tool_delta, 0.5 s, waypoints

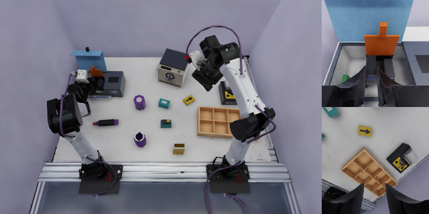R 215 698 482, -3 96 29, 69 -19 70, 47. L -398 870 629, 3 15 99, 100 -1 -3, 20. Camera 957, -1 88 47, 100 1 0

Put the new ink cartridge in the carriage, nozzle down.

R500500500500500500499 L494499501501507501480
